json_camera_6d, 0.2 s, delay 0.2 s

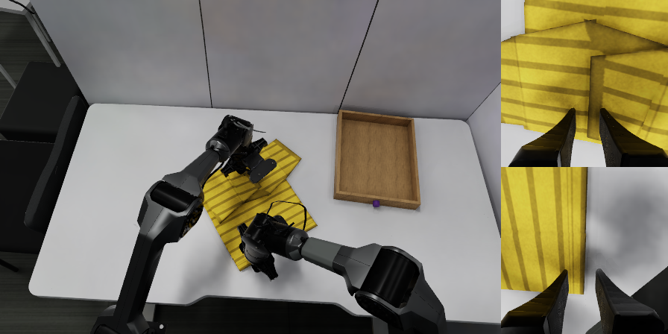R 13 226 932, -5 45 89, 53 77 -36, 29. L -8 3 1068, 11 40 91, -77 61 -18, 25. Camera 960, 0 -49 -87
{"right": {"position": [0.013, 0.226, 0.932], "rotation": [0.844, -0.460, 0.275, 0.534, 0.767, -0.356], "gripper": 0.029}, "left": {"position": [-0.008, 0.003, 1.068], "rotation": [0.624, 0.686, -0.375, -0.774, 0.608, -0.175], "gripper": 0.025}}

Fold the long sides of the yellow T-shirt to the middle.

{"right": {"position": [0.053, 0.190, 0.909], "rotation": [0.426, -0.786, 0.448, 0.904, 0.394, -0.168], "gripper": 0.030}, "left": {"position": [-0.039, 0.002, 1.014], "rotation": [0.793, 0.512, -0.331, -0.595, 0.769, -0.235], "gripper": 0.026}}
